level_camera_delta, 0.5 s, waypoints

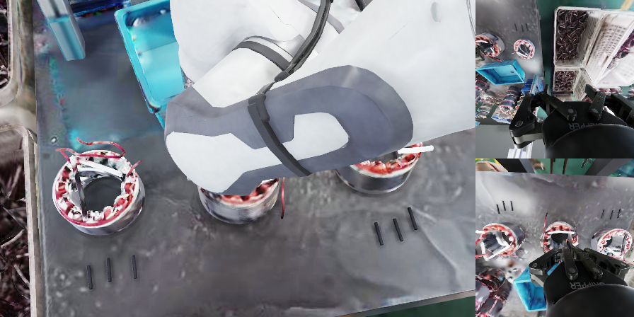R -33 720 365, 0 100 -2, -98 0 -21, 8. L -426 462 250, -12 88 45, -97 -1 -24, 88. Camera 856, -3 89 45, 100 3 0

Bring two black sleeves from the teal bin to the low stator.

R506503432502502500492
